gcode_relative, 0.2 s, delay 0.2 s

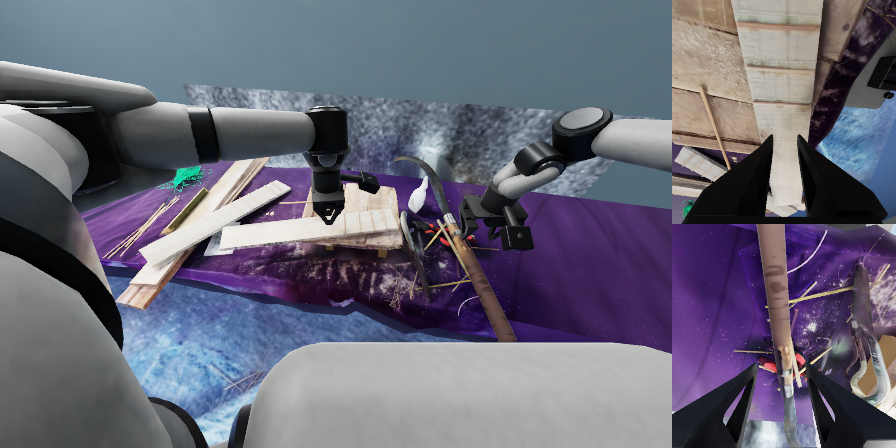R 429 -257 95, 1 -2 -100, 4 100 -1, 58. L 470 85 115, -1 0 -100, -100 -10 1, 29. Base. Camera 64 62 504, 70 1 -71, 0 -100 -1

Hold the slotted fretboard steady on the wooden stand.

T1 G91 G1 X0.0 Y-1.7 Z-4.9 A-0.5 B-0.1 C1.2 S58.5
T2 G91 G1 X0.0 Y0.2 Z-0.5 A-0.1 B-0.1 C0.1 S28.3
